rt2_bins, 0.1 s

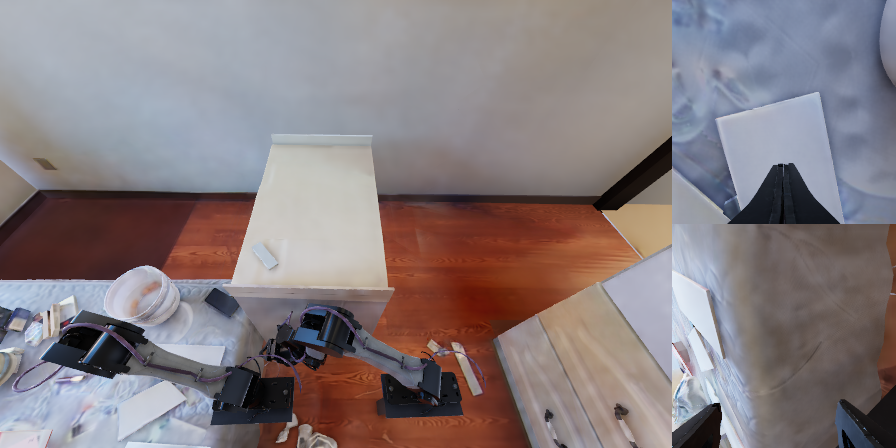R 131 238 44, 2 78 -63, -2 -63 -78, 59. L 137 679 90, 20 23 -95, 95 -27 14, 0. Camera -78 30 1046, 63 -4 -78, -3 -100 2

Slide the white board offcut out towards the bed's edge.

0 128 128 128 128 128 128 88 128 133 122 128 128 128 255
